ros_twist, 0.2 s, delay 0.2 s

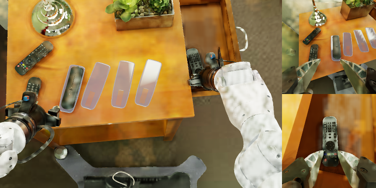R 541 -225 -69, 37 17 -91, 21 -97 -10, 42. L 403 267 114, 56 -12 -82, -22 -98 0, 59. Camera 142 -6 1099, 29 -1 -96, -2 -100 0

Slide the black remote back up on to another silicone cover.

right_twist: {linear: {x: -0.002, y: -0.005, z: 0.084}, angular: {x: -0.01, y: -0.01, z: 0.00}}
right_gripper: {position: 0.000}
left_twist: {linear: {x: -0.027, y: -0.029, z: 0.020}, angular: {x: -0.18, y: 0.13, z: 0.00}}
left_gripper: {position: 0.065}
